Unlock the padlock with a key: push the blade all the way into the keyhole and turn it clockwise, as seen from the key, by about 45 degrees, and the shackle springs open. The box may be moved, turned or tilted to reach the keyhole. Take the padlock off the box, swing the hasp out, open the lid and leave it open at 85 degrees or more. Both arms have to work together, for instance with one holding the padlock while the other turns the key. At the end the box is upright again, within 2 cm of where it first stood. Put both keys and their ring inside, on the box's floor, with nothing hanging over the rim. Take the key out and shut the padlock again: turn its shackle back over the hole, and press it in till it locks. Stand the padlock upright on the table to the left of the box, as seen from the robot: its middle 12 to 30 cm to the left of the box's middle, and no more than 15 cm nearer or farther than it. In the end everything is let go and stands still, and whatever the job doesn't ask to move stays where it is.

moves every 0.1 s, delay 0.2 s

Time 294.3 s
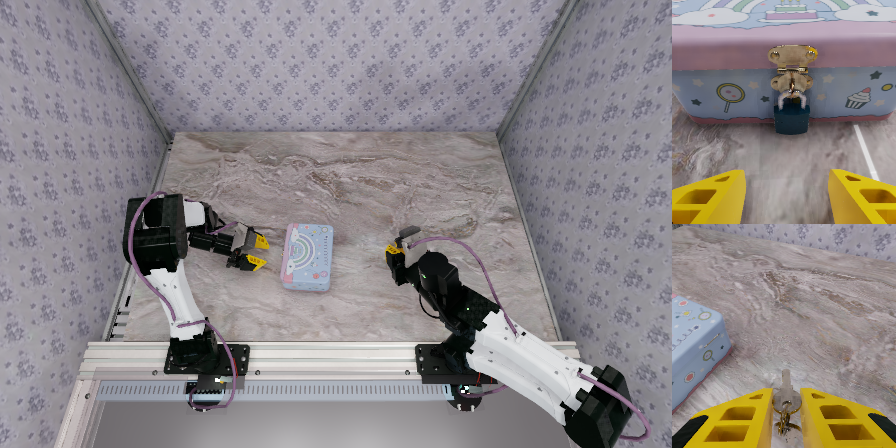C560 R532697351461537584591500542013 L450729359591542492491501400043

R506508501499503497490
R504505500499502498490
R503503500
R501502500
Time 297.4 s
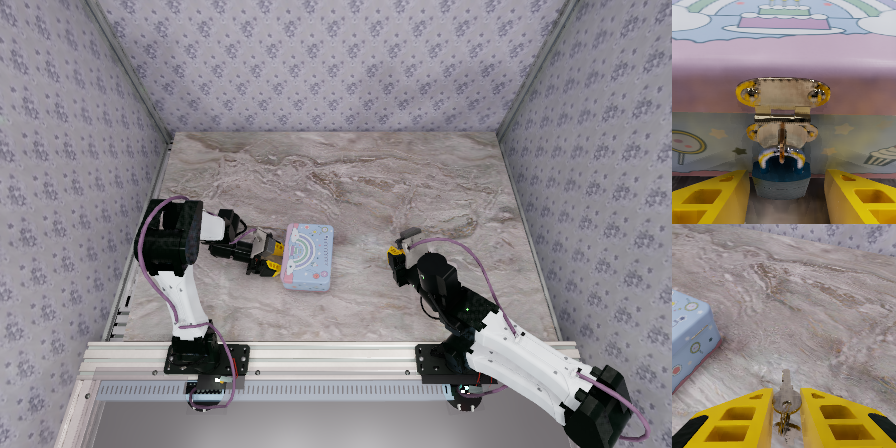C560 R534699351464540585592498540013 L462734356592538492492498400039

L500500503503500501500
L500500503
L500499502
L499499502
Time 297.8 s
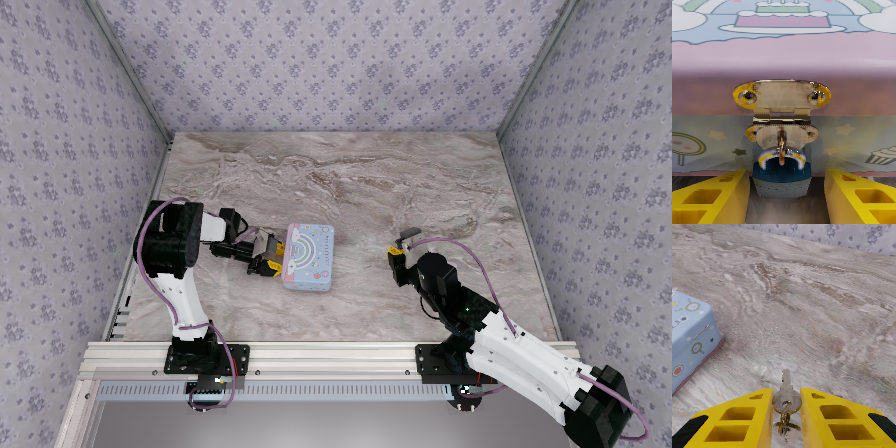C560 R534699351464540585592498540013 L463734356591540493492500400039

hold
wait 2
L500499501500500500495
L500499500500500500495
L500499500500500499490
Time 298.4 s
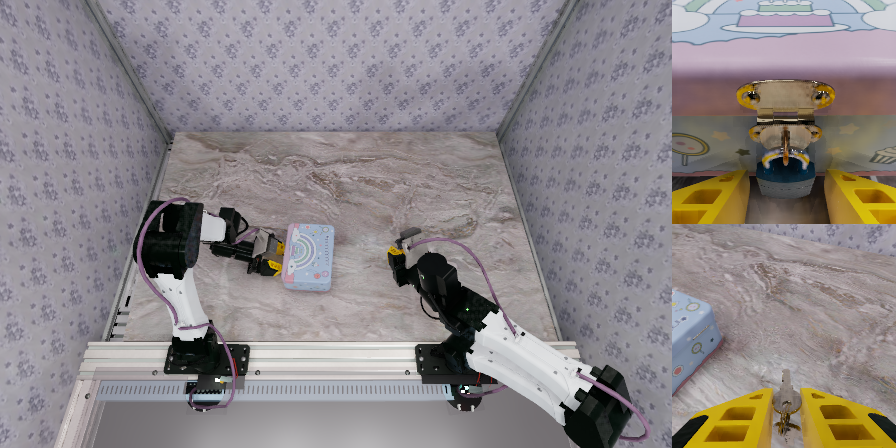C560 R534699351464540585592498540013 L463734357591540493492501400037

L500499500500500499490
L500499500500500499490
L500499500500500499495
hold
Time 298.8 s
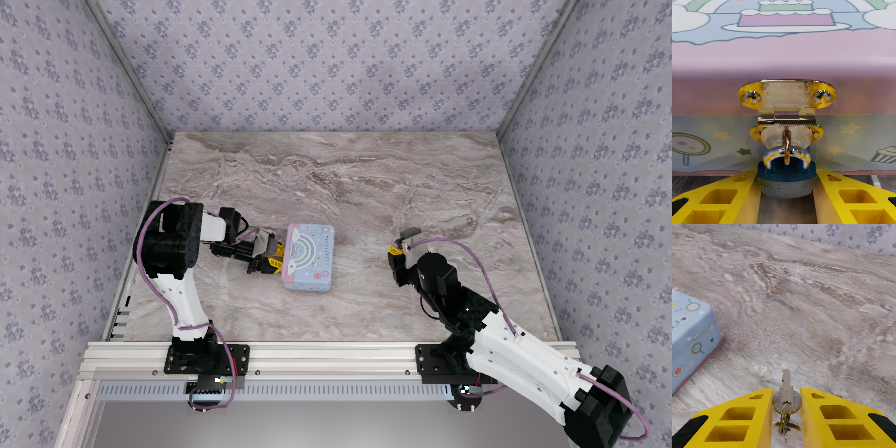C560 R534699351464540585592498540013 L463734357591541493492501400025

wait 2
L500499499500500499495
L500499499500500499505
L501499499
L501499499
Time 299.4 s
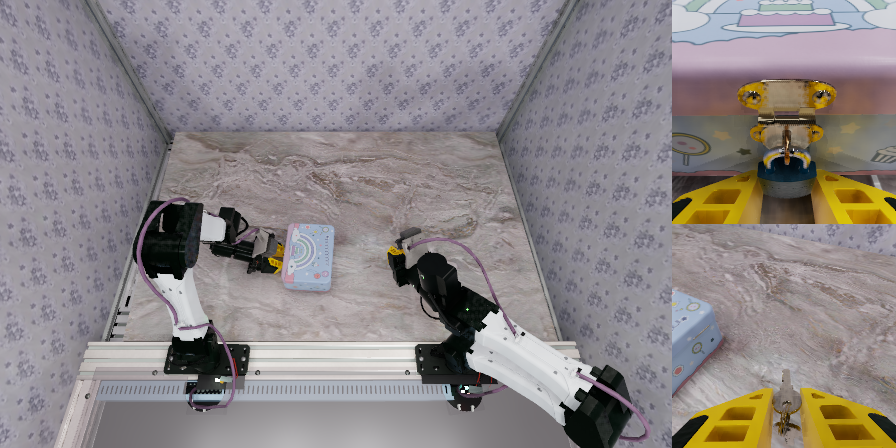C560 R534699351464540585592498540013 L463734357591541493492501400025

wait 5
L500498499499497499490
L500497499499494500490
L501497499500486500490
L502498502501480500490
L503498508502475501490
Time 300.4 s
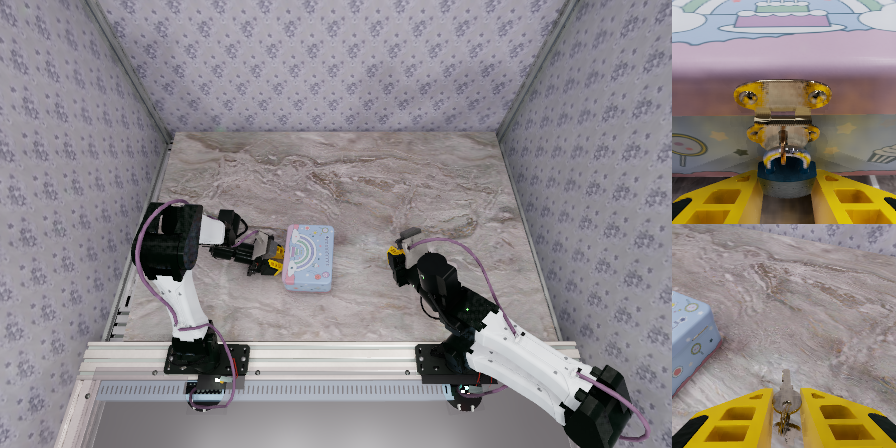C560 R534699351464540585592498540013 L463734354592540496496500400024

L505498517503473501490
L506497522504471503490
L505497524504469503490
L504497525503466503490
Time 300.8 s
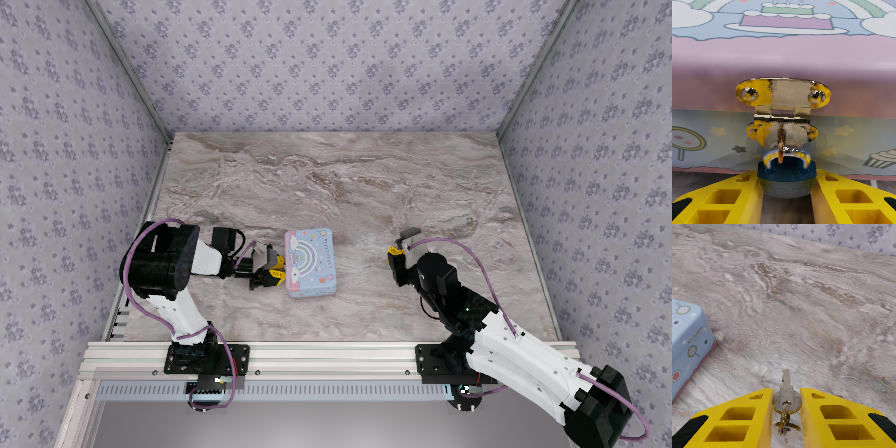C560 R534699351464540585592498540013 L464734349591538513515497401024

L503497525503465503490
L502497525502463502490
L502497525502462501490
L501497526502461500490
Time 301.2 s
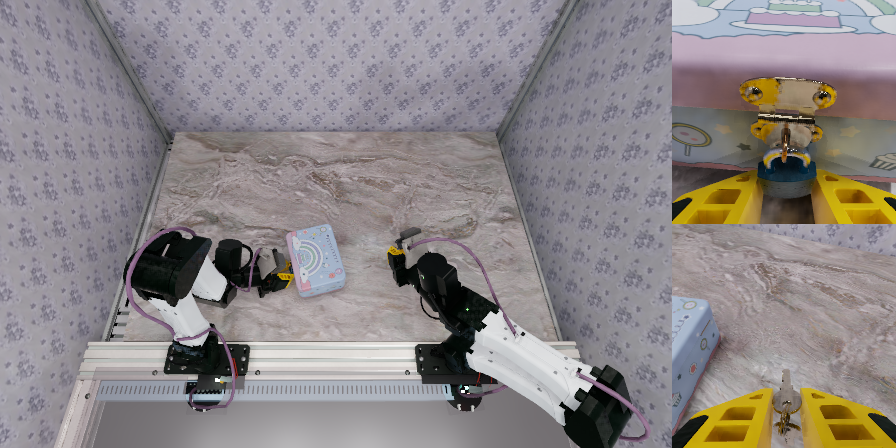C560 R534699351464540585592498540013 L468734348585541533537499407024

L499497525502460500490
L497497525502459500490
L496497524502459500490
L495498525502458499490
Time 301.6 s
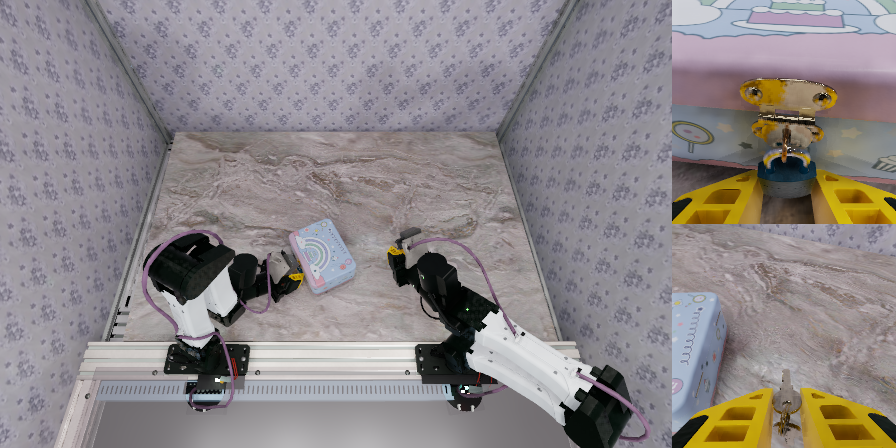C560 R534699351464540585592498540013 L474734349574543552558500418024

L495498525502458499490
L496498526502458499490
L496498526502458499490
L495499525502458499490
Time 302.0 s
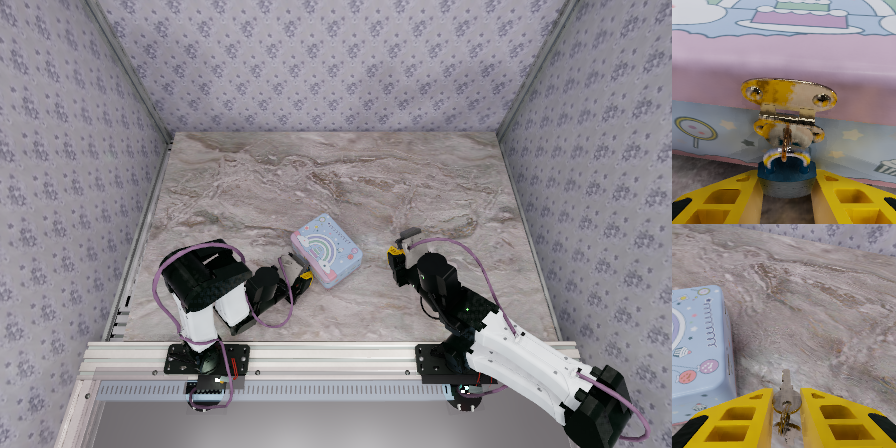C560 R534699351464540585592498540013 L478734350557543570577501436024

L494499523502458500490
L494499522503459500490
L495500520503460501490
L495500519504460501490
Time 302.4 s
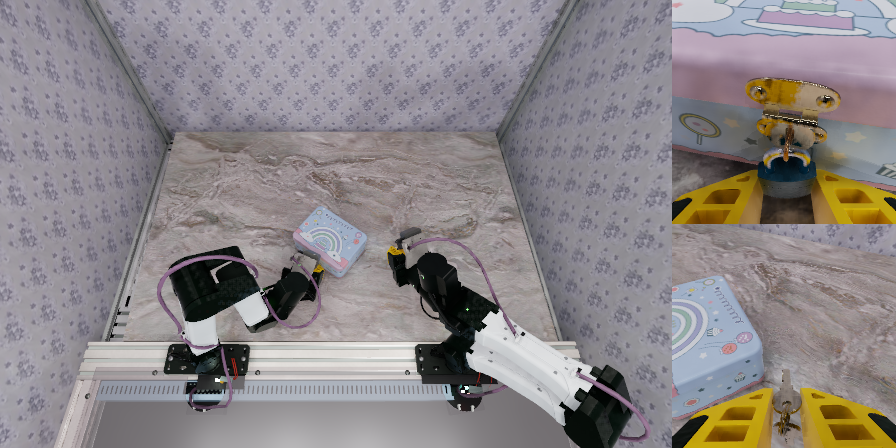C560 R534699351464539585592498540013 L483734354535544583592501461024

L495500518504462501490
L489500513505470502490
L487500510505473503490
L487500508506476503490
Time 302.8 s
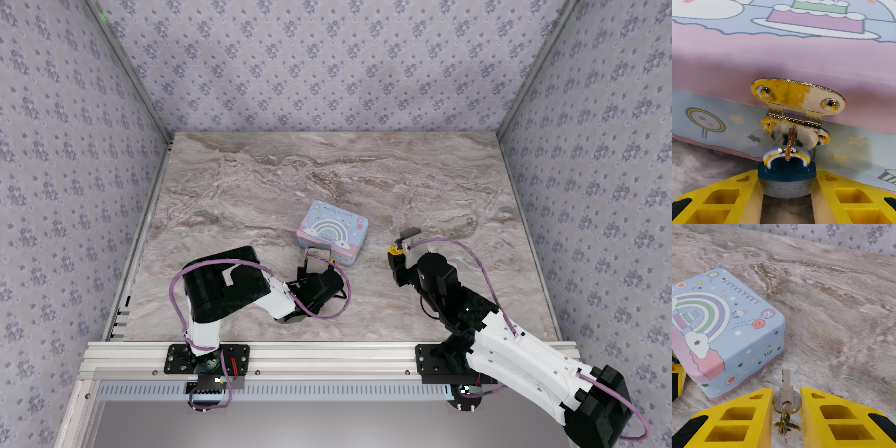C560 R534699351464539585592498540013 L489734358511546588599500488024

L491501509506477504490
L492501508506479504490
L492501507505481504490
L493501506505482504490
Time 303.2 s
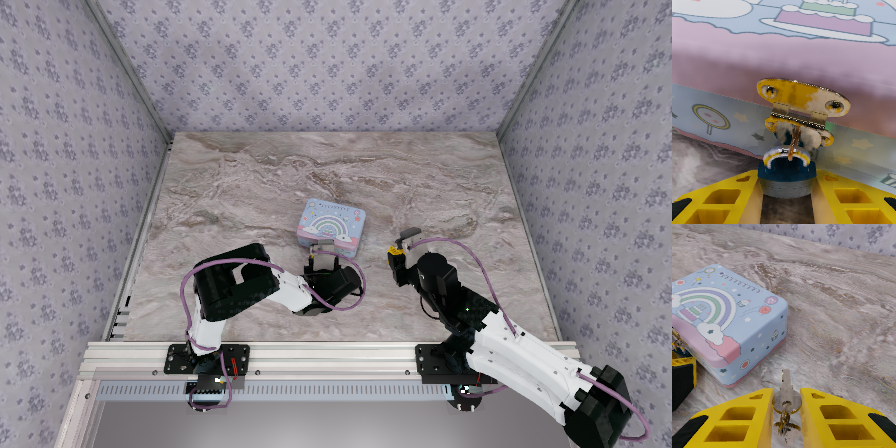C560 R534699351464539585592498540013 L489733361496546589600500505024

L493501506505483504490
L492501504506487505490
L490501502506491505490
L489501501506494505490
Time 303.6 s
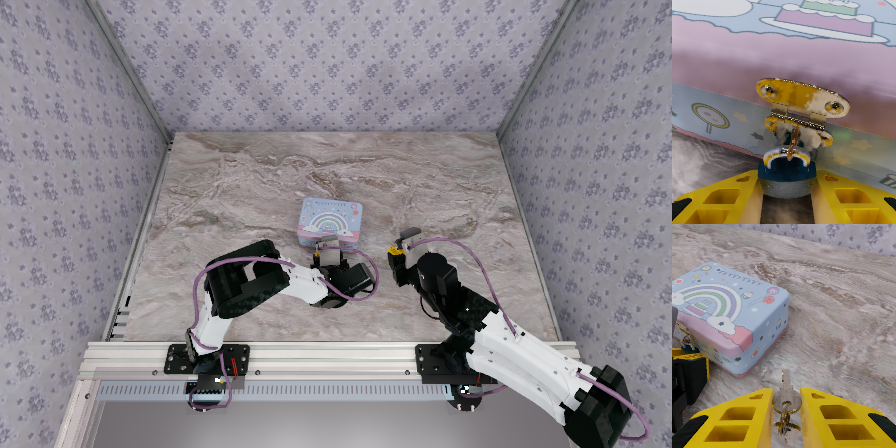C560 R534699351464539585592498540013 L491733362485547587598499517024

L490501501506495505490
L491501501506495505490
L492501501506495506490
L493500501506496505490
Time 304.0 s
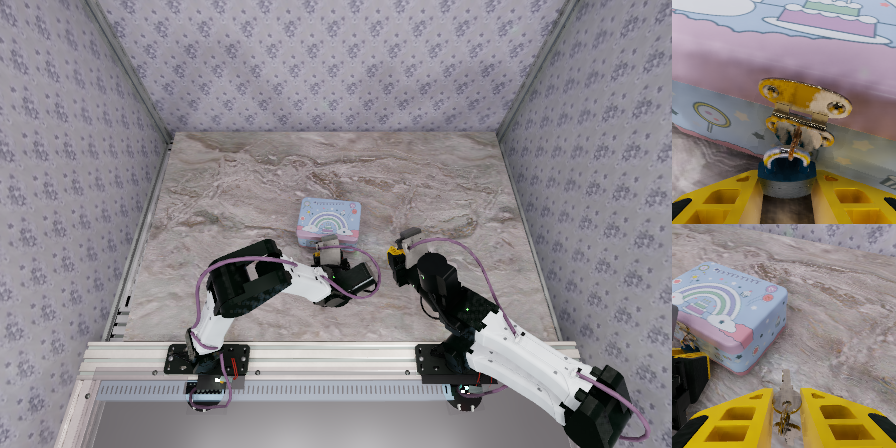C560 R534699351464539585592498540013 L490734362483546587598499520024

L494500501504497504490
L495500501502498503490
L497500501
hold
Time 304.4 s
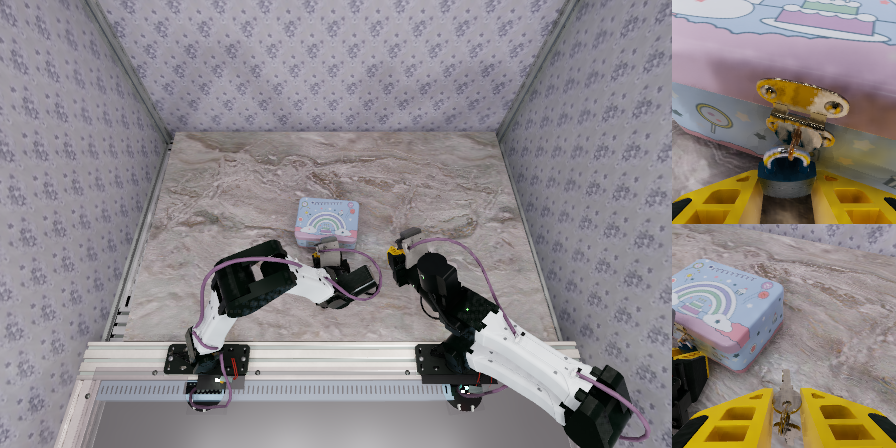C560 R534699351464539585592498540013 L489734362479541588597502523024

hold
hold
hold
L501500500497501498490
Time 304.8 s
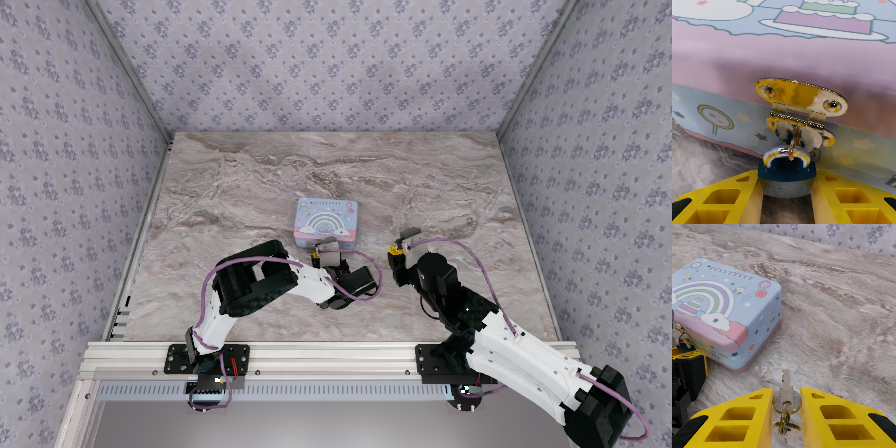C560 R534699351464539585592498540013 L488734362478541588597503523024

L502500500495502496490
L503500498491503494490
L504500496488504492490
L504499495483506490490
L505499493480507488490
L505496493477508487490
L505492493475508487490
L505486494475509487490
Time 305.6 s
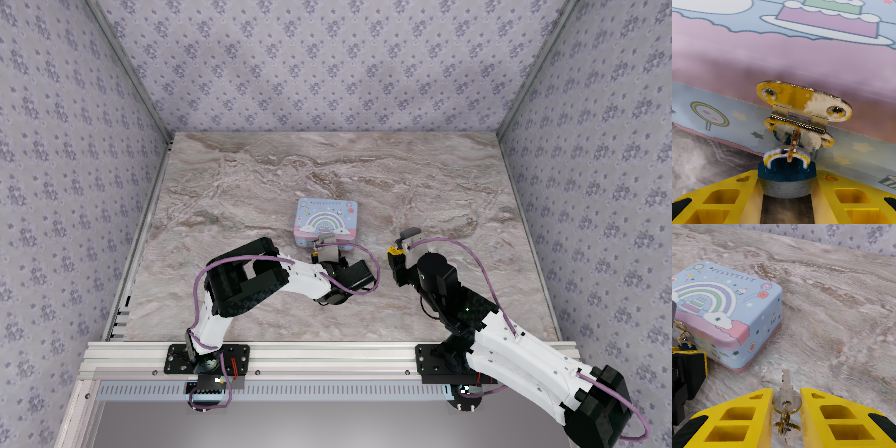C560 R534699351464539585592498540013 L489733362484555582598497521024

L505482494475509486490
L509478496476510485490
L513473497477510484490
L515469499478511482490
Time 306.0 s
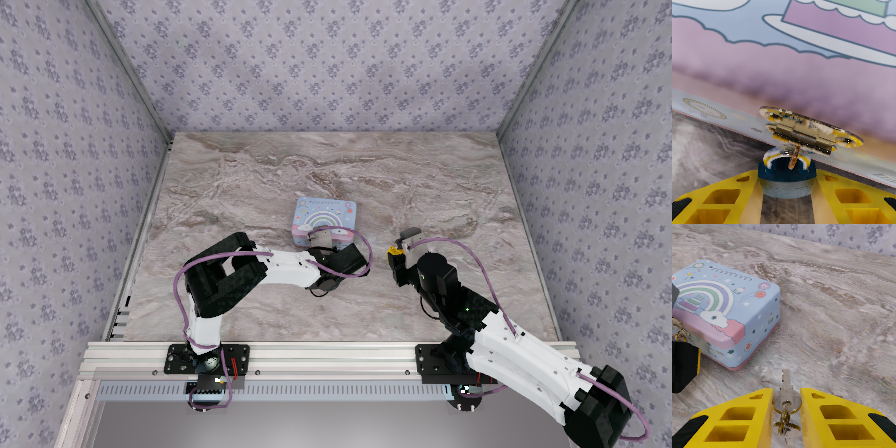C560 R534699351464539585592498540013 L487733361493575566598493519024

L517465500480511481490
L517462502481511480490
L519460503482511479490
L519458504482511479490
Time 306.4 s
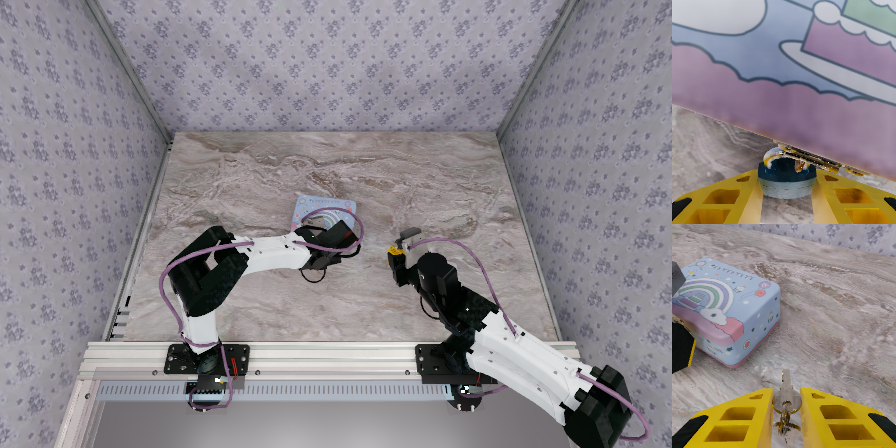C560 R534699351464539585592498540013 L487730361503589545598488518024

L520456504483511478490
L520456505483511478490
L519459504483512478490
R485501499504501497490 L517466502484512480490
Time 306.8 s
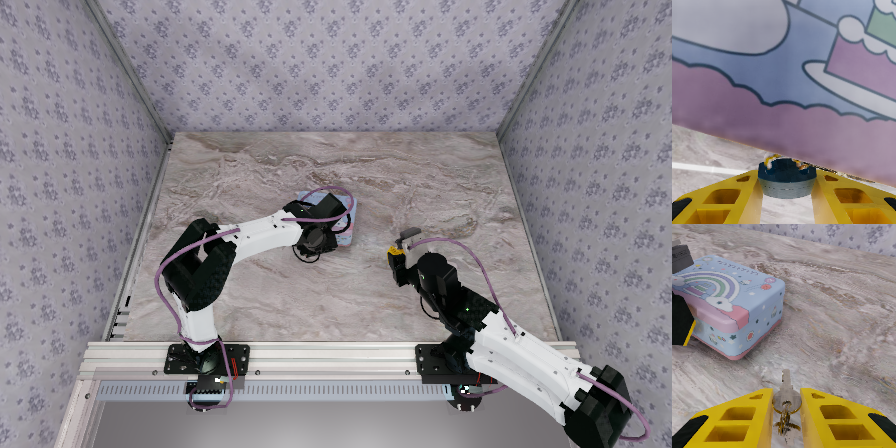C560 R534699351464539585592498540013 L488723363517596524596479519024

R471503498509502494490 L516474500485511482490
R460503498512503492490 L515478498486511484490
R463503502515508492490 L515477500487510484490
R468496506518511494490 L515474503488510483490
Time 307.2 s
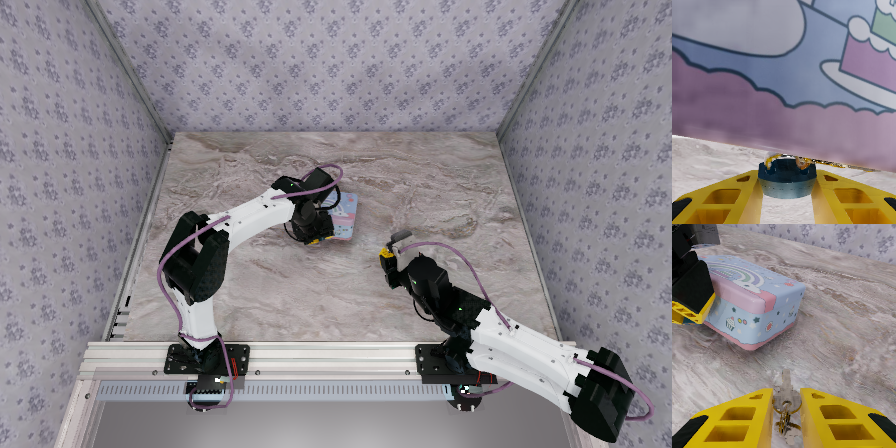C560 R524701349462538584589490545013 L488718365528596506594471521024

R468489506520512496490 L514473505489509483490
R466483508522511497490 L513473505489509482490
R465480509522510498490 L512474504489509483490
R468480509520509499490 L512475503489509483490
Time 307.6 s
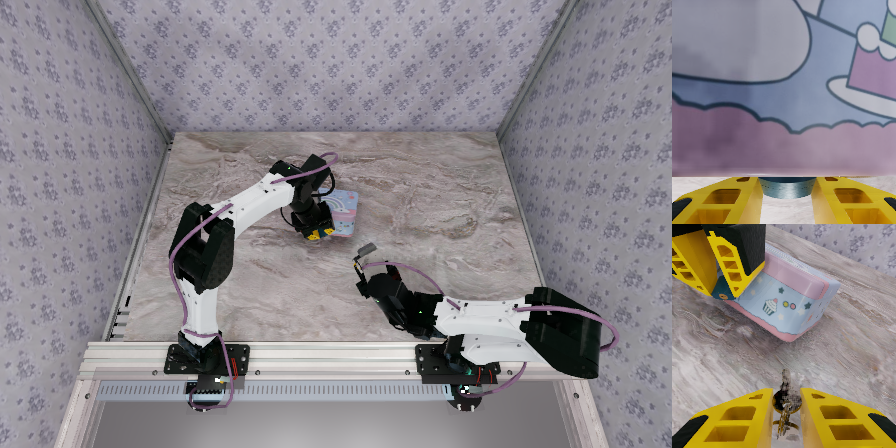C560 R512708349469532590587472540013 L489715368536593492592466522024

R478481507516508500490 L511477501492508485490
R485485509513507500490 L511478500494507486490
R490490511511506499490 L510479499495506486490
R491497511510505497490 L510478501495506486490
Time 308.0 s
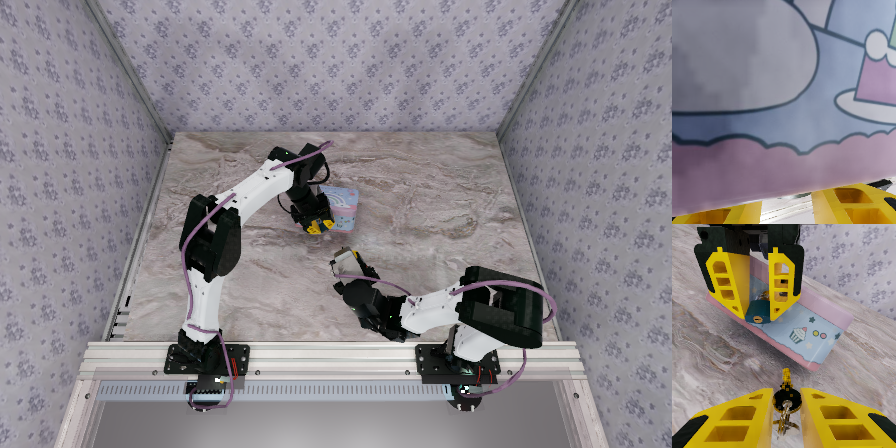C560 R502705351474518595588465531013 L489713369541589480590463523024

R493499510508504496490 L510479501496505487490
R494498508507504497490 L510480501497505487490
R495497509506504497490 L509481501498504488490
R496499509506504497490 L509481501498504488490
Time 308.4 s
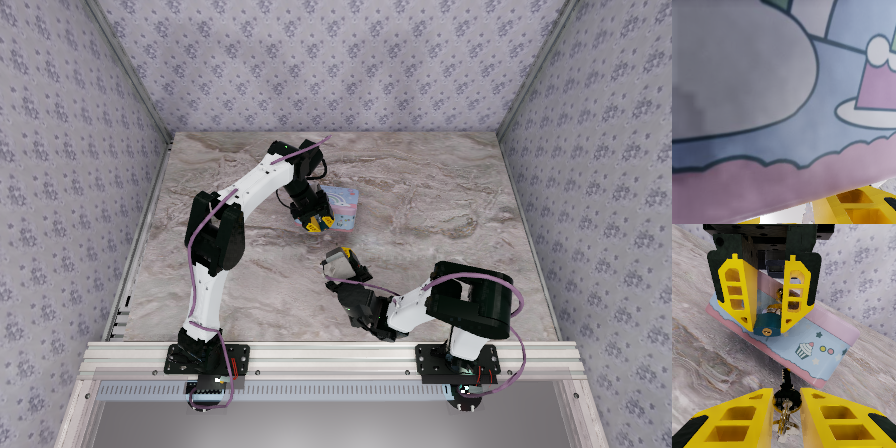C560 R499706353476512596588460527013 L490711370544586474589461524024

R497502508505504496490 L509480502498504488490
R497503507505504496490 L509481502498504488490
R499501505503503497490 L509482501499503489490
R500500504502503497490 L509483500500503489490
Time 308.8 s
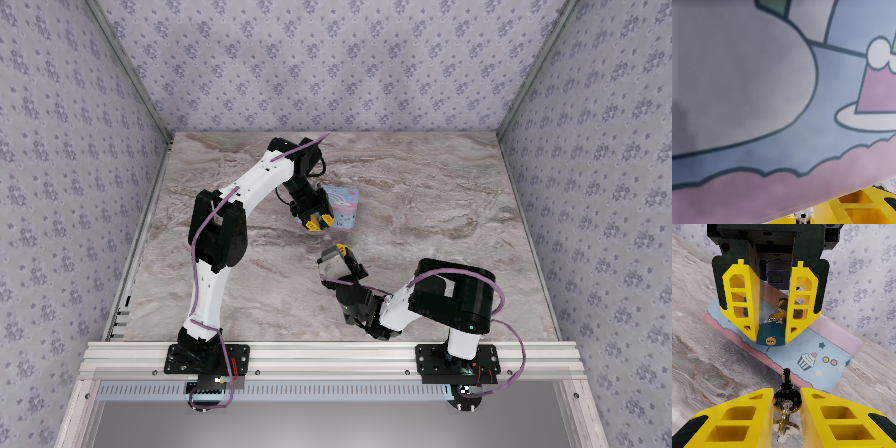C560 R497706355477508597587457524013 L490710371546584470589460524024

R502500503501503498490 L509484500501502490490
R502502502501502498490 L509484501501502490490
R502503502500502498490 L509484501502502490490
R502504502500502497490 L508485501502502491490
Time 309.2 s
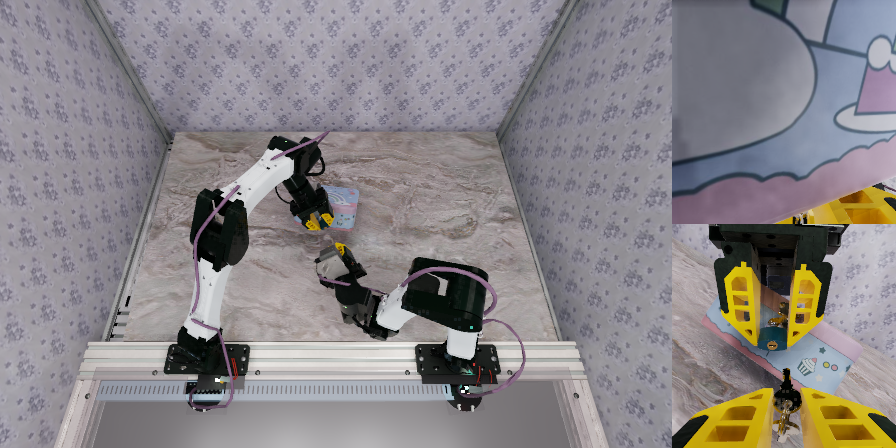C560 R496705356477506597587457523013 L490710370547583468588459524024

R502505501500502497490 L506488501501501493490
R501505501500502497490 L505490501502501495490
R501503501 L504492501502500497490
L502495500
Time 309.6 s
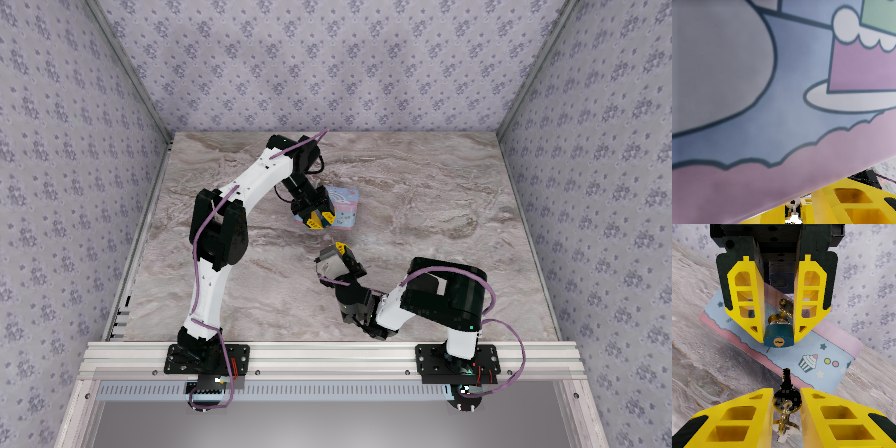C560 R497706356479506598587455521013 L491708371551580468586454523024

L501496500
L501496500
L501496500
L500496500
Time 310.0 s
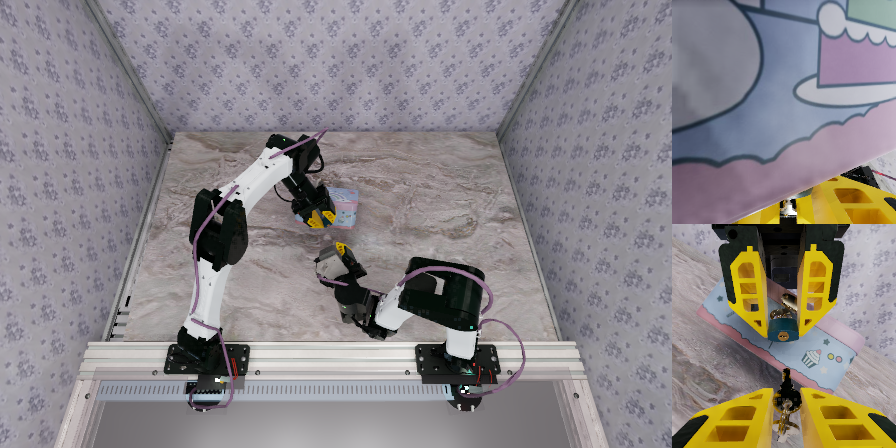C560 R497706357480506598587455521013 L492707371552579468585453523024

L500496500
L500497501
L500497500
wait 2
L499503500
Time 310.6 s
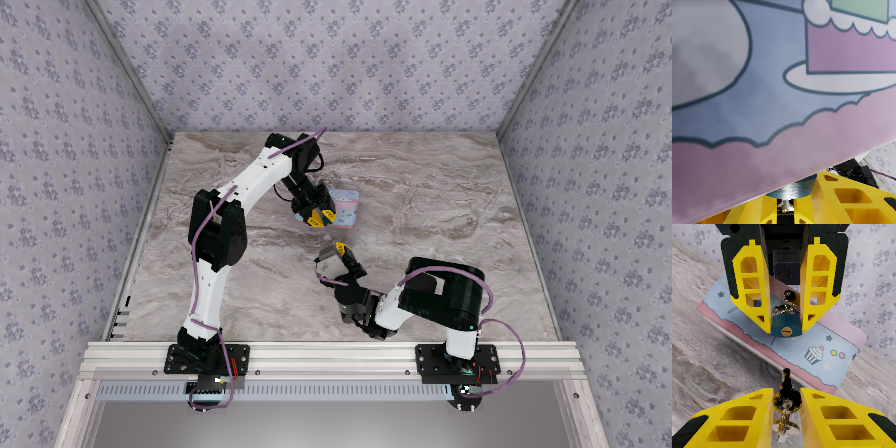C560 R497706357480506598587455521013 L492706371553579469585452522024

L499503500
L500503500
L500503500
L500503500
R498499504499500501490 L499502501
R497498508499500503490 L499502501
R496498511498500503490 L500502501
R497500507498499503490
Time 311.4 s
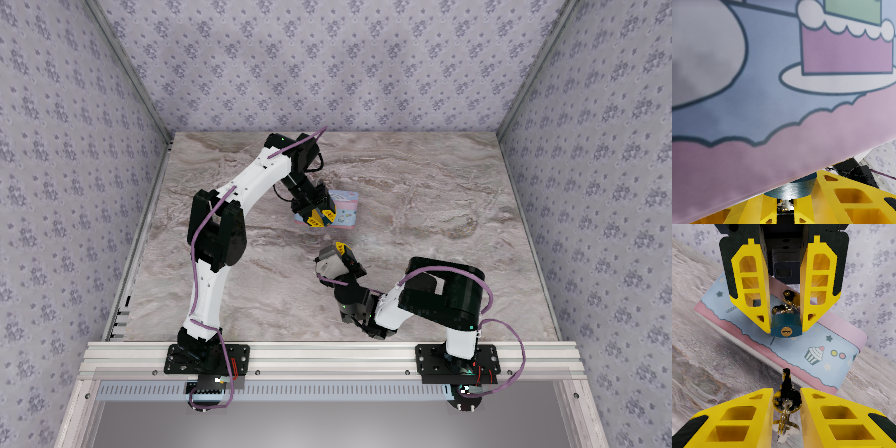C560 R497706358481506598587455520013 L492706371553579469585452522024

R495502505498498502490
R494502505498498503490
R494500507498498503490
R494501508497498504490
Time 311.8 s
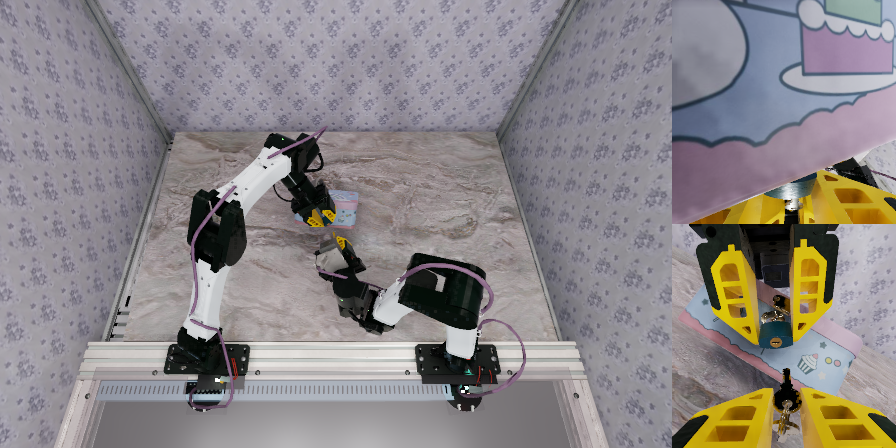C560 R497705361483506598589458518013 L492706371553579469585452522024

R494503505497498502490
R494504502498497502490
R495503500498497501490
R496504499498497501490
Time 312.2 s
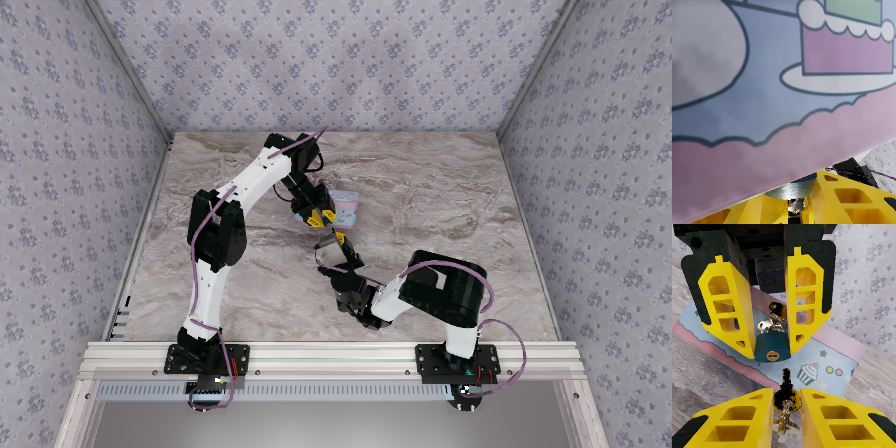C560 R496704363484506599590460517013 L492706371553579469585452522024

R497504499498497501490
R497503499
R497502499
R498501499
